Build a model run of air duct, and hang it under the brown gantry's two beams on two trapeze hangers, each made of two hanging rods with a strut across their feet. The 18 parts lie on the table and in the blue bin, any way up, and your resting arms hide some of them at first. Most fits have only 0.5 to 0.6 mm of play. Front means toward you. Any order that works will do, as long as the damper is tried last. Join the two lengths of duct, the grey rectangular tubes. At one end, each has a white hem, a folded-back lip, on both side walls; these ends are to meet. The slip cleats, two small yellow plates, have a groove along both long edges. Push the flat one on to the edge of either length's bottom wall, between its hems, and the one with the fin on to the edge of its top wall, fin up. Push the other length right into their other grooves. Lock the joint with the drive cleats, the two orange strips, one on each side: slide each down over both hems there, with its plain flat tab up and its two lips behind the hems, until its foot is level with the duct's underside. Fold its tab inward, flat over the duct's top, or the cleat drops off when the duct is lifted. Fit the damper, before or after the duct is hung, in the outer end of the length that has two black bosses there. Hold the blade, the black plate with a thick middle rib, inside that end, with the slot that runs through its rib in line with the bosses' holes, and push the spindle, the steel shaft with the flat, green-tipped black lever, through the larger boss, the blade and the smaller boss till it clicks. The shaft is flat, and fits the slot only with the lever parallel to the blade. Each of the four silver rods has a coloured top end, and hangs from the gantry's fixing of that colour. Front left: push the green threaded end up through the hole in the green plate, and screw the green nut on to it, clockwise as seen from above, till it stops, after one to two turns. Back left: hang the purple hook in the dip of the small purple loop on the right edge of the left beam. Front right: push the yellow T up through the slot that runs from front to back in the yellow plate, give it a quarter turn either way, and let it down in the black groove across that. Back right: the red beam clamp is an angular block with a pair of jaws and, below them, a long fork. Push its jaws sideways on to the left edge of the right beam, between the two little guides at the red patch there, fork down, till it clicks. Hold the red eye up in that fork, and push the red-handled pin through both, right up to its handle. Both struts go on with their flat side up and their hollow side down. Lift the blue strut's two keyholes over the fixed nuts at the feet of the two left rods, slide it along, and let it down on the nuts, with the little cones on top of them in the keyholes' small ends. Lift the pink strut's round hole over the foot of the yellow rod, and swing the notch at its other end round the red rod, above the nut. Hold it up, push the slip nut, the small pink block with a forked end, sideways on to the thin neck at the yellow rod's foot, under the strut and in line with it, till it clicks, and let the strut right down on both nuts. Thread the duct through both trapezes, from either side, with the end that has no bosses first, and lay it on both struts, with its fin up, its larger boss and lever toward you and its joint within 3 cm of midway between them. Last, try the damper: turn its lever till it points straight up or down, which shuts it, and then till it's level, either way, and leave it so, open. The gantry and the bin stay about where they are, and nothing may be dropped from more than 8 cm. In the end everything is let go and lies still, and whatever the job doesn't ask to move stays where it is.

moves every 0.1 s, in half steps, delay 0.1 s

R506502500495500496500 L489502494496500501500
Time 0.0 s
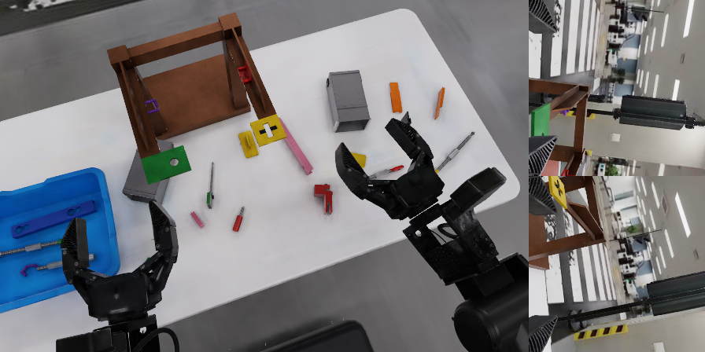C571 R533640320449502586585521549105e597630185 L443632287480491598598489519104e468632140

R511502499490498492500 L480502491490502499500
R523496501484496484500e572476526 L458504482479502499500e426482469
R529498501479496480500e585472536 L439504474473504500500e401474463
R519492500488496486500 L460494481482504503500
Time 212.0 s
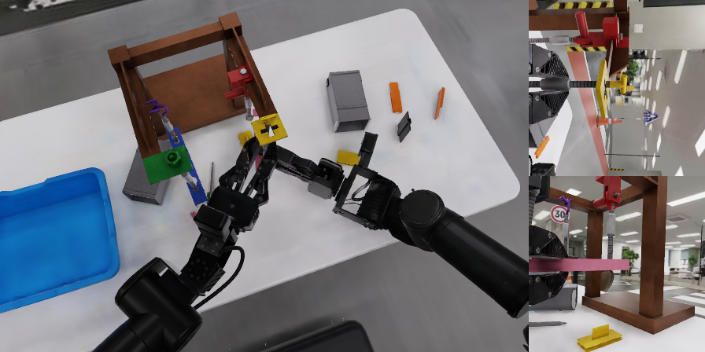C571 R494678325411501545503600503014e593630241 L499655320541497591591500459013e427625200

R499488504 L506526494
R499490504 L506526494
R499492502 L504526493
R499492502 L504528493495502503490
R499492502 L504528493495502503490
L505532491494500504490
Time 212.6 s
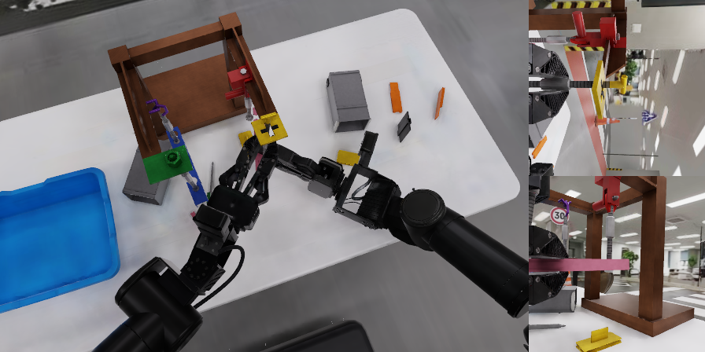C571 R494677325411501545502600503014e593630241 L499654320541496591591500458013e428625200

L505532491492500504490
R500502500502500501490 L505534491492502504490
R500508500 L505534491492502504490
R500512500504500501490 L505536491492502504490
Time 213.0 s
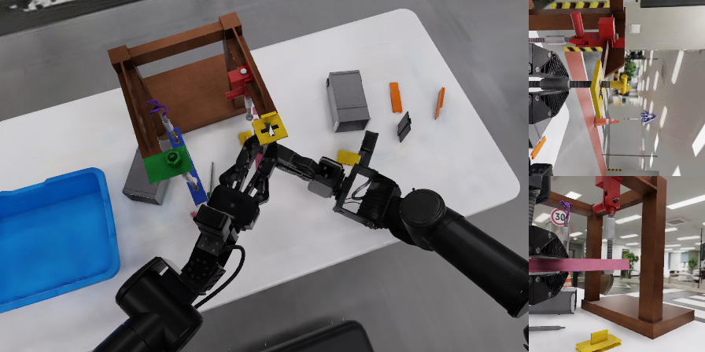C571 R494677325411499545501600504014e593630241 L499654320541495591591500459013e428625200

R500516500 L505536491492502504490
R500520500503500497490 L505536491492502504490
R500522500 L505534491492502504490
R503522499 L505534491492502504490
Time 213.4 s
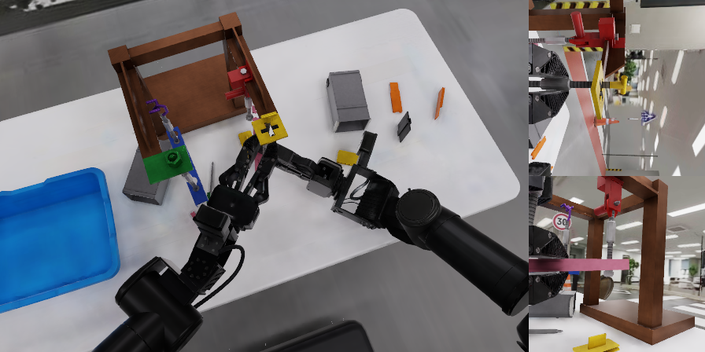C571 R493677325411496545499600507014e591630242 L499654320541496591591500459013e428625200

R504522499 L505534491492502504490
R505522497 L505534491492502504490
R505522497 L505534491492502504490
R505522497 L505534491492502504490
R505522497 L505534491492502504490
R505520497 L505532491492502504490
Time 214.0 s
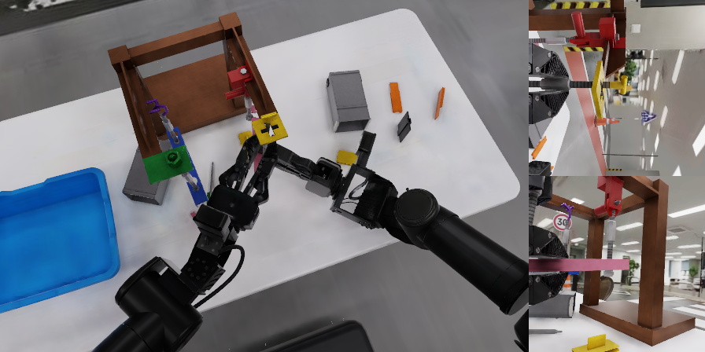C571 R493677325411496545499600508014e591630242 L499655320541496591591500459013e428625200

R505516497 L505530491493502502490
R503510499 L505526491495500503490
R503508499 L505524491
R503506499 L505522491
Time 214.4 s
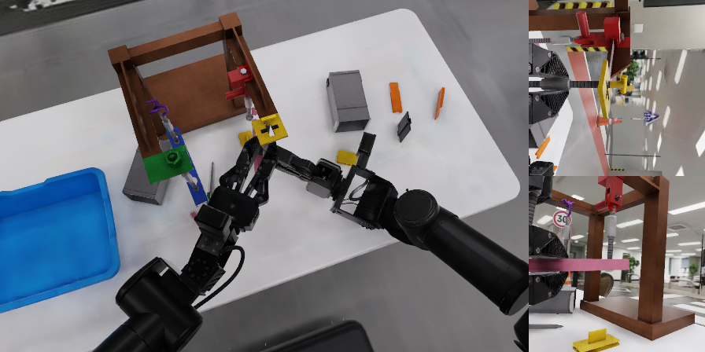C571 R493678325411497545500600507014e590630242 L499656320541497591591500459013e428625200

R503504499 L505522491
R502504501 L506520494
L506520494
L504520493
L505518491
L505518491
R503498503504500499490 L506518494
R504496506508502501490 L506518494
R506494508506502500490 L504518493
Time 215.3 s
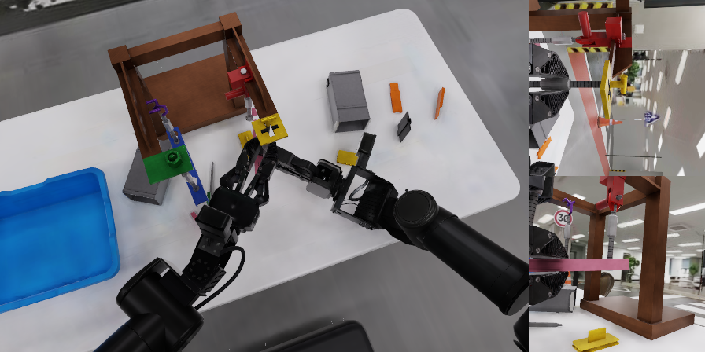C571 R494679325411497544501600509014e590630242 L499656320541498591591500459013e428625200

R504492508 L504518493
R503490505 L504518493
R503486505 L504518493
R503486505 L504518493
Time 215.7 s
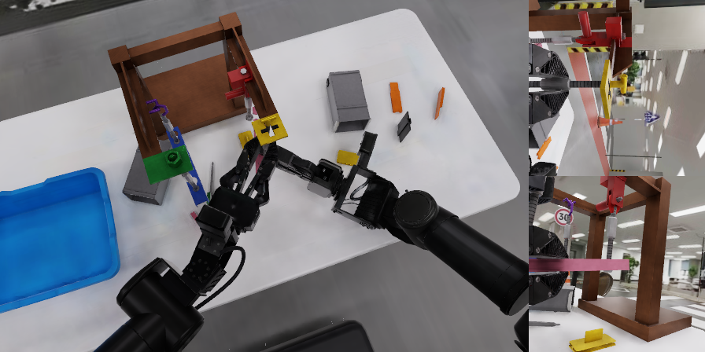C571 R494679325411497545502599510014e591630242 L499657320541498591591500459013e428625200

R501484504 L504518493
R499484502 L504518493
R500484500 L504518493
R500484500 L504518493
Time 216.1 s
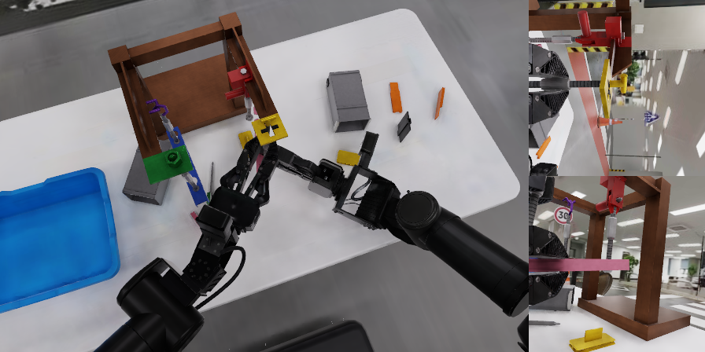C571 R494678325411498545503599510014e592630241 L499656320541497591591500459013e428625200

R498484499 L504518493
R496484499 L502520492
R496484499499500504490 L502520492
R495486503492500504490 L502520492
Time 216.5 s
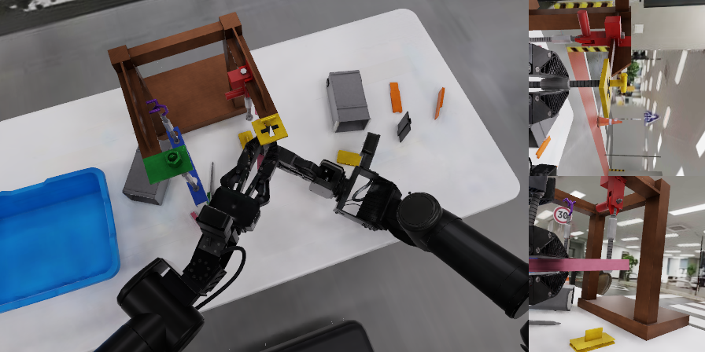C571 R495678325411498546503599510014e592630241 L500656320541497591591500459013e428625200

R494484504488500504490 L502520492
R494484504494500504490 L502520492
R494482504 L502520492
R494482504 L504520493
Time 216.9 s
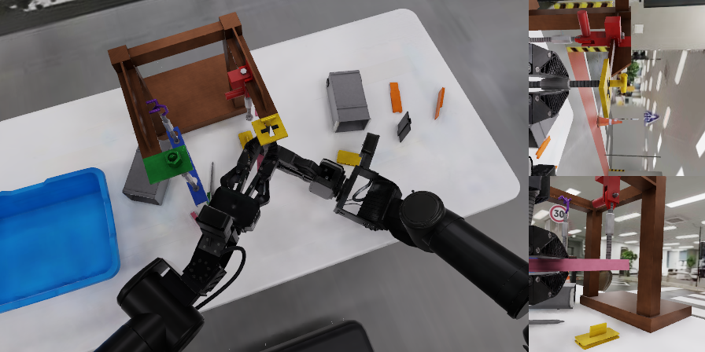C571 R495679325411501546503600504014e593630241 L499656320541497591591500459013e428625200

R494482504 L502520492
R494482504 L502520492
R494484504 L502520492
R495486503 L502522492495502503490
R497488503 L504524493495502503490
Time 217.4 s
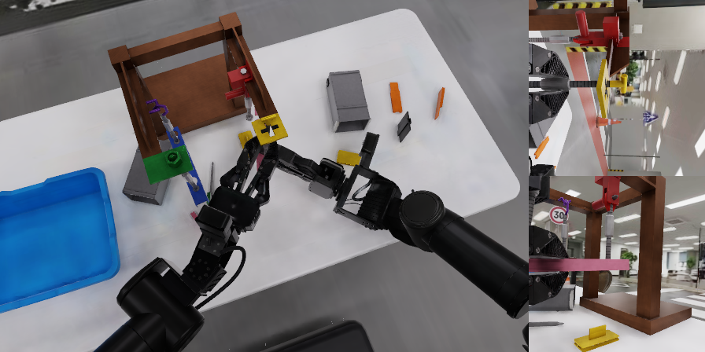C571 R495678325411500546502600504014e593630241 L499655320541497591591500459013e428625200

R497490501 L504526493495502503490
R497492501 L502528492495502503490
R498494499 L503528490492502504490
R498496499 L503530490492502504490
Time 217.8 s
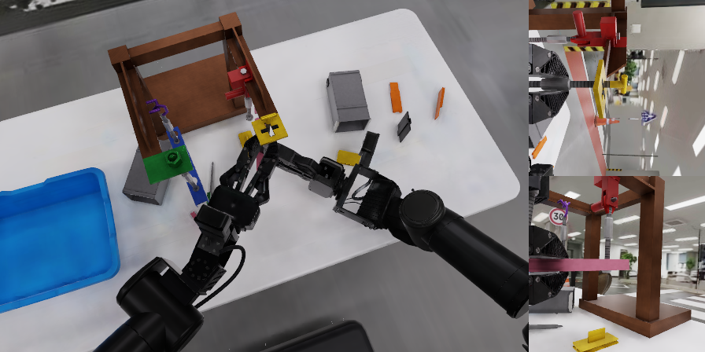C571 R494677325411499546502600505014e593630241 L499655320541496591591500459013e428625200

L505532491492502504490
L505534491492502504490
R500504500 L505534491492502504490
R500506500 L505534491492502504490
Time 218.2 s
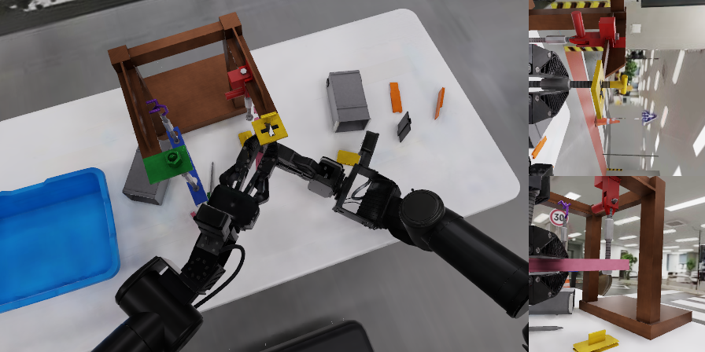C571 R494677325411499546501600505014e593630241 L499654320541496591591500459013e428625200

R500510500503500499490 L505534491492502504490
R500514500504500499490 L505534491492502504490
R500518500 L505534491492502504490
R500522500501500496490 L505534491492502504490
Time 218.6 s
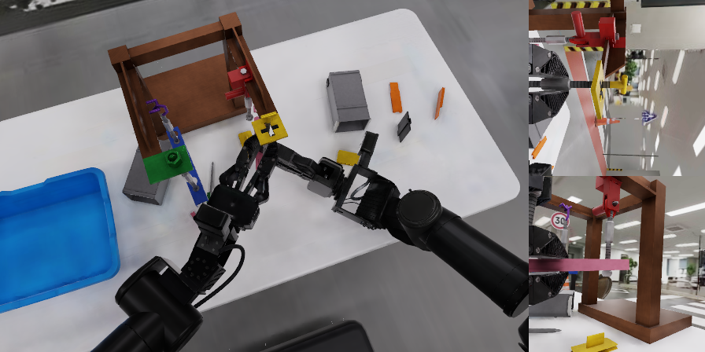C571 R494677326411496546499600507014e592630241 L499654320541496591591500459013e428625200

R503520499 L506534489492502504490
R505520497 L506532489493502502490
R505520497 L506532489495502503490
R505520497 L506532489494502504490
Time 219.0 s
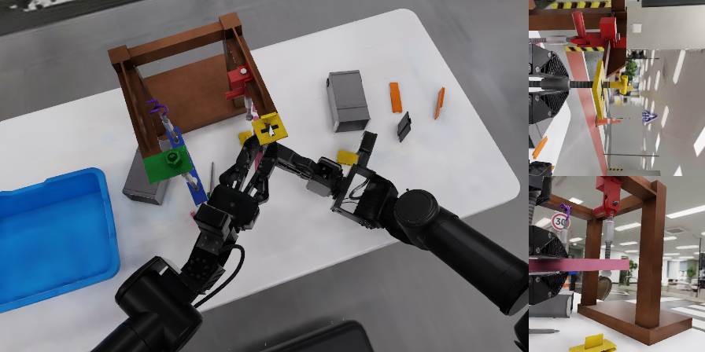C571 R494677326411495545499600508014e591630242 L499655320541496591591500459013e428625200

R503518497 L506532489492500504490
R504518495 L506530489492500504490
R503516497 L506530489493502502490
R503514497 L506528489495502503490
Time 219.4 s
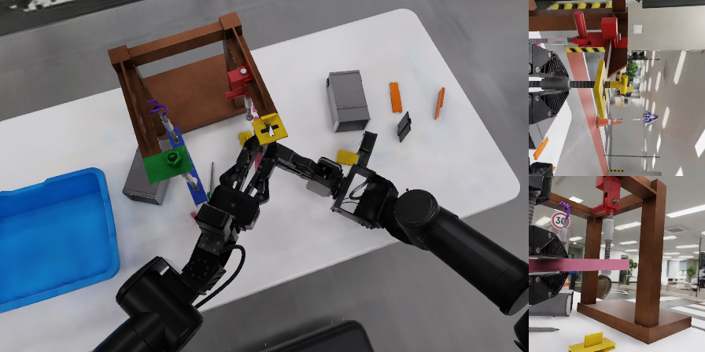C571 R494677326411496545500600508014e591630242 L499655320541497591591500459013e428625200

R503510497 L505526491
R503506499 L505522491
R503506499 L505522491
R503504499 L505520491
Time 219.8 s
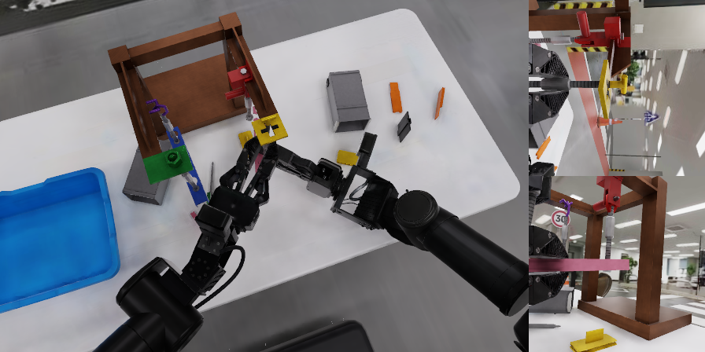C571 R494678326411497546500600508014e590630242 L499656320541497591591500459013e428625200

R503504499 L505520491
R500502500504500499490 L505520491
R497502501509500499490 L505520491
R497500501 L504520493
R497494501 L504516493
R499490502 L504514493
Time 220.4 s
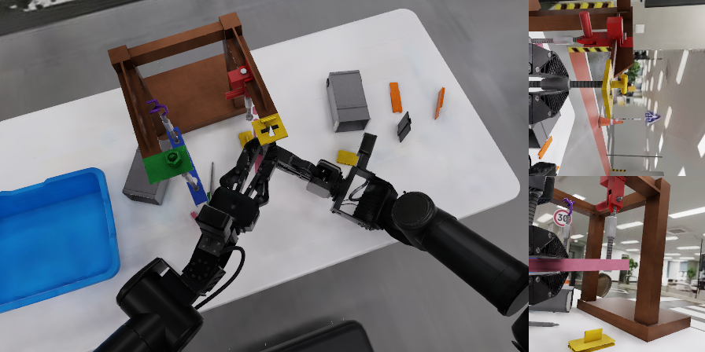C571 R494679325411496545501599511014e590630242 L499657320541498591591500459013e428625200

R499488502 L504514493
R498488499 L504514493
R499488497 L504516493
R499488496 L504516493
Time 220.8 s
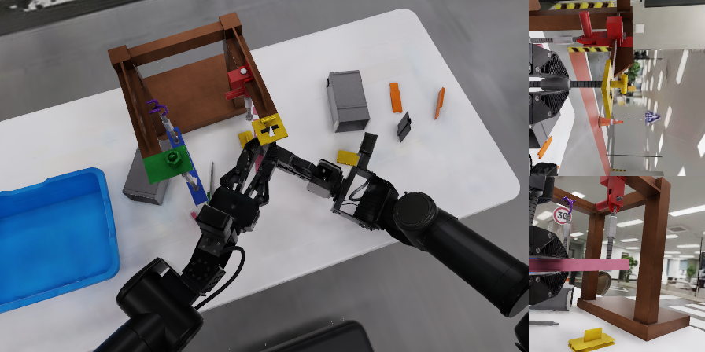C571 R494679325411497546502599511014e591630241 L499657320541498591591500459013e428625200

R497488495 L504516493
R495488496 L504516493
R495488496499500504490 L504516493
R496488501492500504490 L504516493
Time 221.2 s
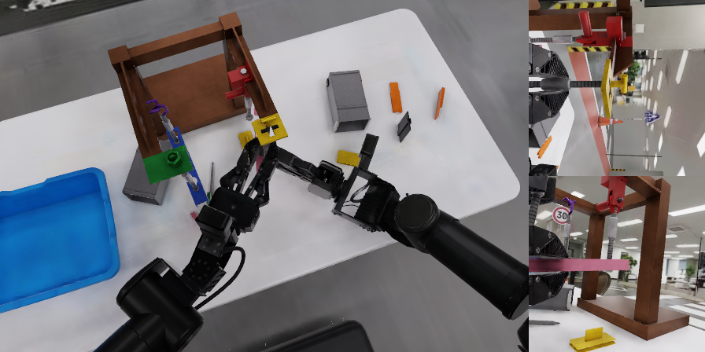C571 R494679325411497546503599510014e592630241 L499657320541498591591500459013e428625200

R495488503487498502490 L504516493
R495486503493498502490 L504516493
R497484503 L504516493
R497484503 L504516493
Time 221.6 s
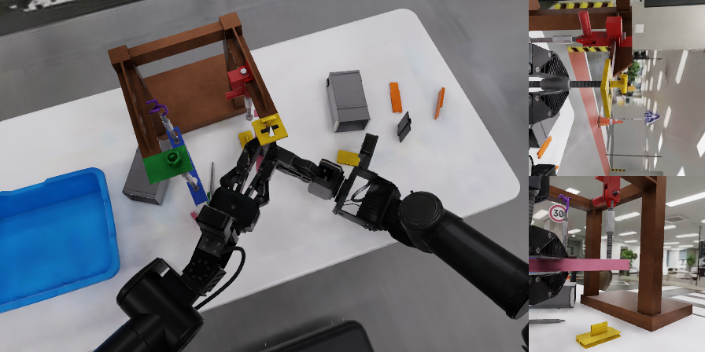C571 R494679325411501546503600503014e593630240 L499657320541498591591500459013e428625200

R497484503 L504518493
R497484503 L504518493
R495484503 L504518493
R495486503 L504518493
R497488503 L504520493
R497490501 L504520493
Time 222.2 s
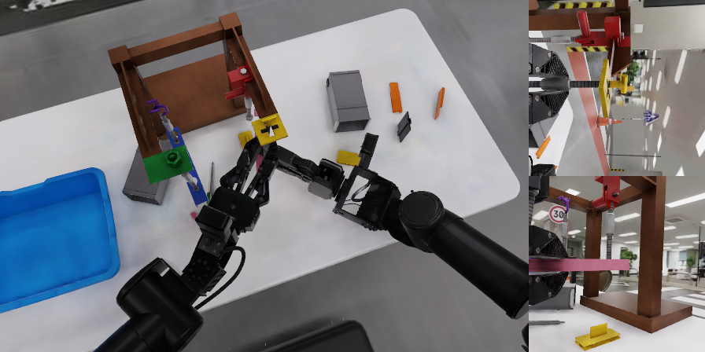C571 R494679325411501546503600504014e593630240 L499656320541497591591500459013e428625200

R496492501 L504522493
R496496501 L504522493495502503490
R497502501504500501490 L504524493495502503490
R497506501 L504524493495502503490
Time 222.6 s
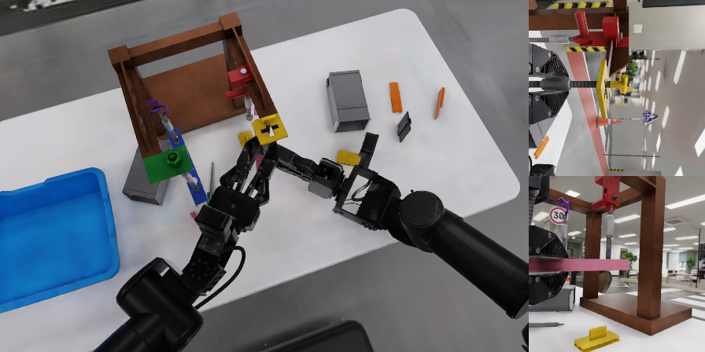C571 R494678325411499546502600505014e593630241 L499655320541497591591500459013e428625200

R498512499502500501490 L505526491493502502490
R498516499503500499490 L505526491493502502490
R500518500503500497490 L505526491495502503490
R502516501 L505524491
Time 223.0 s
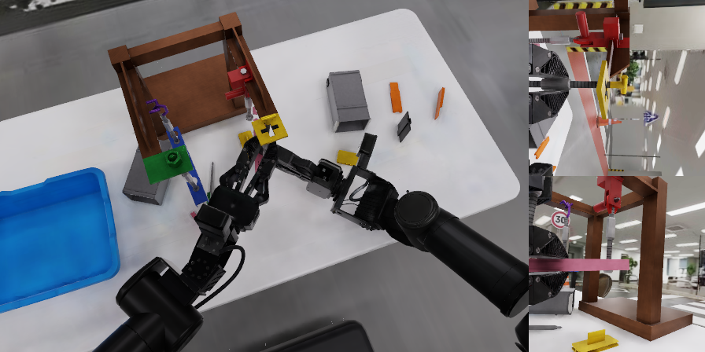C571 R494678325411496545500600508014e591630241 L499656320541497591591500459013e428625200

R503516499 L505524491
R503516499 L505522491
R503516499 L505522491
R503516499 L505522491
R505516497 L505522491
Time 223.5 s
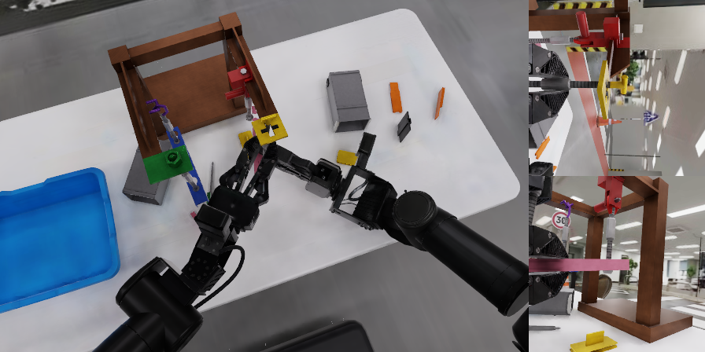C571 R493678326411496545500600509014e590630242 L499656320541497591591500459013e428625200

R505514497 L507522492
R504510499 L507520492
R504508499 L505518491
R503506499 L505516491
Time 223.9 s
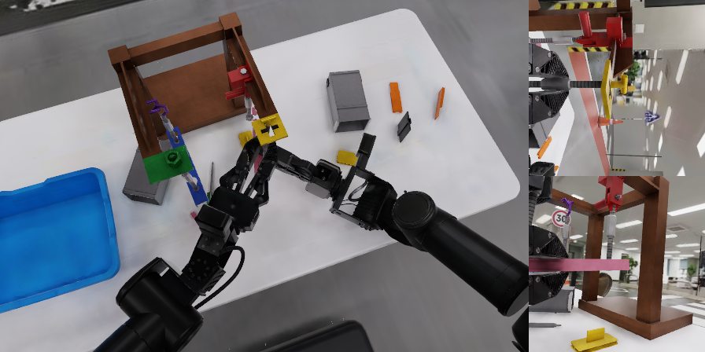C571 R493679325411497545501600508014e590630242 L499657320541498591591500459013e428625200

R503506499 L506516494
R503504499 L506514494
L506514494
L506512494
L506512494
L506512494
R498500499504500501490 L506512494
R497498501508498502490 L506512494
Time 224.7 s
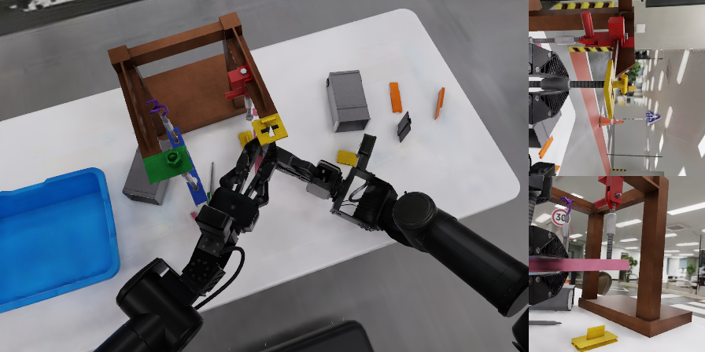C571 R494679325411497546501600509014e590630242 L499657320541498591591500459013e428625200

R497498501 L506512494
R497494501 L506510494
R497490501 L506510494
R498488499 L506510494
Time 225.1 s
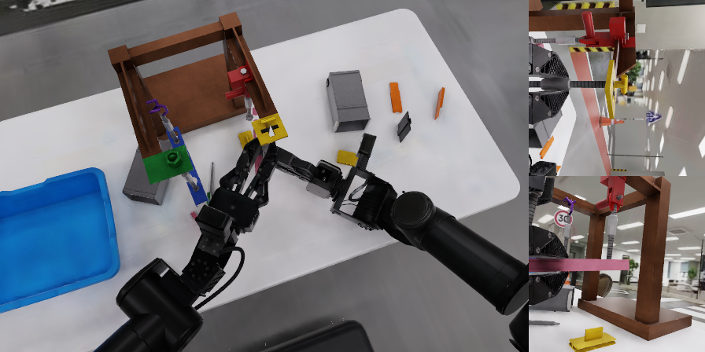C571 R494680325411496545501599511014e589630242 L499658320541499591591500459013e428625200

R497488497 L506510494
R497488497 L506510494
R497488497 L506510494
R496488494 L506510494
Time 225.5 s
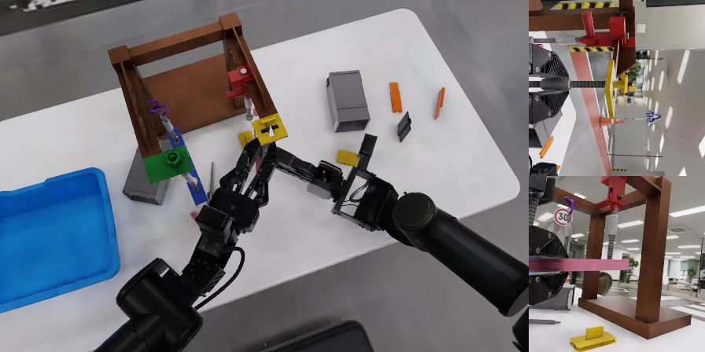C571 R494680325411497545502599511014e590630242 L499658320541499591591500459013e428625200

R496486494 L506510494
R495486496499500502490 L506510494
R494486500493498502490 L506510494
R492486504488498504490 L506510494
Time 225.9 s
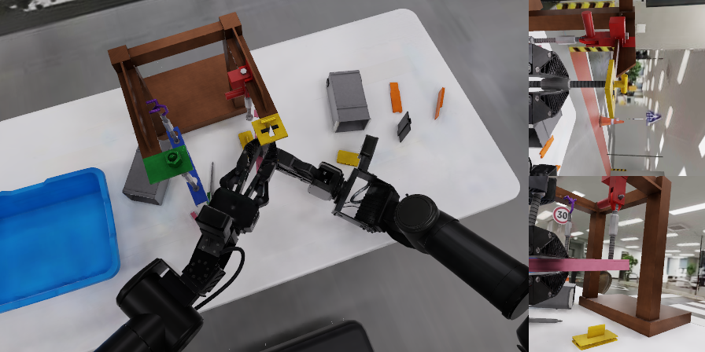C571 R494680324411498546503600509014e591630241 L499658320541498591591500459013e428625200

R492484504492500504490 L506510494
R494484504 L506510494
R494482504 L506510494
R494482504 L506510494
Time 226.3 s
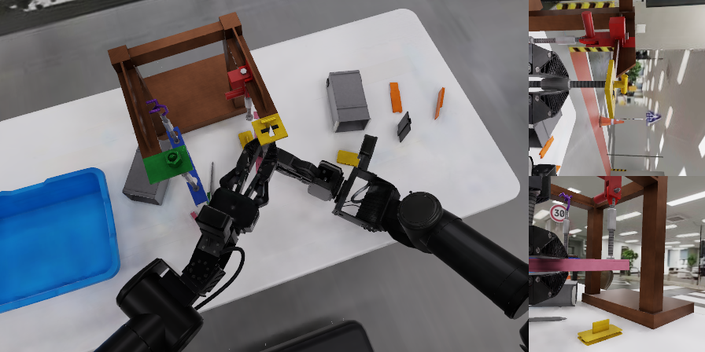C571 R494680324411501545503600503014e592630241 L499658320541498591591500459013e428625200

R494482504 L506510494
R494482504 L506510494
R495484503 L506510494
R495486503 L506512494
R495490503 L506514494
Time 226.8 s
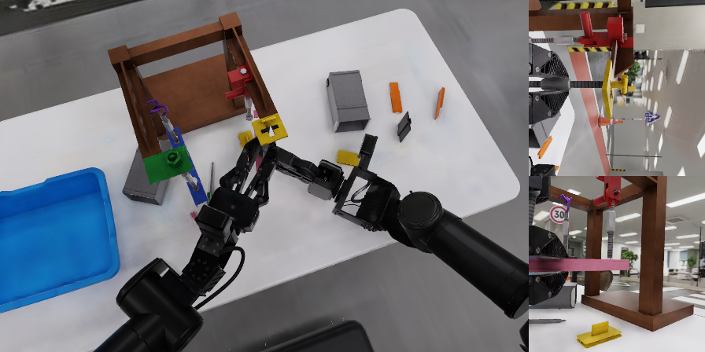C571 R494679325411501546502600504014e592630241 L499657320541498591591500459013e428625200

R496492501 L506516494
R496494501 L507518492
R497498501 L507518492
R497502501504498501490 L507518492
